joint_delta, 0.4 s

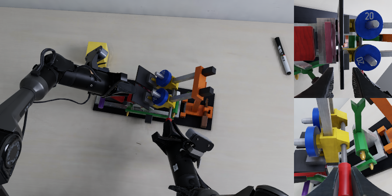R joints 64 106 -29 54 -58 34, 294 -49 103, 90 27 -34, -6 -70 -71, 15. L joints -9 109 -70 -64 58 29, 373 79 149, 13 -77 -63, -6 -64 77, 24. Camera -1 -14 951, 40 4 -91, 10 -99 0

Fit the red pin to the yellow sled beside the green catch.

R474509488476506505485 L500500500500500500501
